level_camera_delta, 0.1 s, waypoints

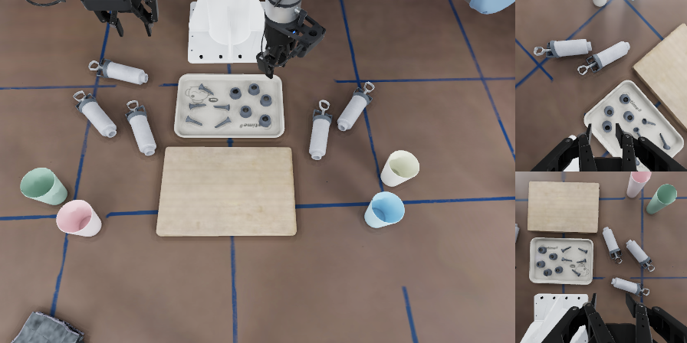R -268 588 625, 0 100 0, -100 0 -5, 63. L 73 683 609, 0 100 0, -65 0 -76, 51. Camera 809, 3 91 41, 100 -4 0

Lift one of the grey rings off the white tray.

R501500500500500500499 L482553484500473500499
